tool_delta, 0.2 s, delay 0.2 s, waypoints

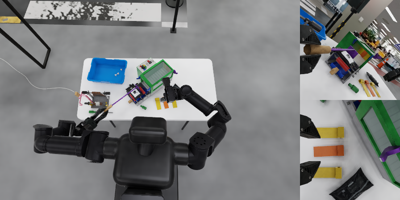R 130 1164 446, -3 98 19, 98 0 19, 50. L -345 1164 364, 62 19 76, 45 71 -55, 20. Camera 1294, 0 93 36, 100 0 0

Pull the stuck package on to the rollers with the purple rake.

R500501500500500500501 L571449498500500500480
